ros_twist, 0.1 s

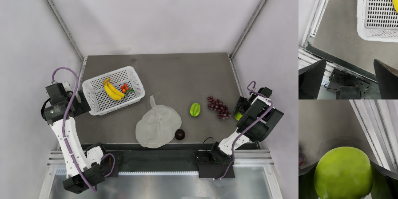R 244 -512 23, 30 -16 -94, -49 -87 -1, 70. L 178 389 248, 53 25 -81, 43 -90 0, 87. Camera -163 18 963, 49 3 -87, 0 -100 -3

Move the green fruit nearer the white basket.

right_twist: {linear: {x: -0.011, y: 0.080, z: 0.144}, angular: {x: -0.01, y: -0.02, z: 0.33}}
right_gripper: {position: 0.030}
left_twist: {linear: {x: 0.000, y: 0.000, z: 0.000}, angular: {x: 0.00, y: 0.00, z: 0.00}}
left_gripper: {position: 0.087}
